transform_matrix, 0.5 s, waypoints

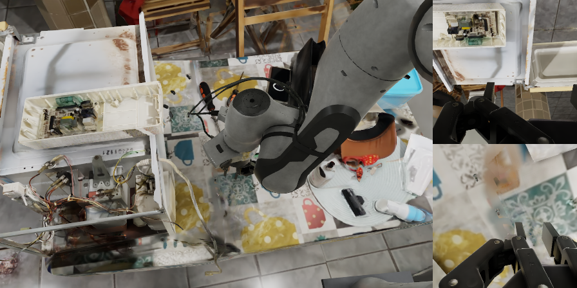R 379 -94 83, -3 3 -100, -38 -93 -2, 28. L 352 402 582, 49 -2 -87, 0 100 -2, 89. Camera 65 10 904, 45 -8 -89, -9 -100 4
right matrix: 0.925 -0.378 -0.031 0.379 -0.377 -0.926 0.033 -0.094 -0.042 -0.019 -0.999 0.083; gripper: 0.028
left matrix: -0.872 0.005 0.489 0.352 -0.004 1.000 -0.016 0.402 -0.489 -0.016 -0.872 0.582; gripper: 0.089

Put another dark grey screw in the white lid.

right matrix: 0.962 -0.263 -0.068 0.377 -0.262 -0.965 0.025 -0.049 -0.073 -0.006 -0.997 0.064
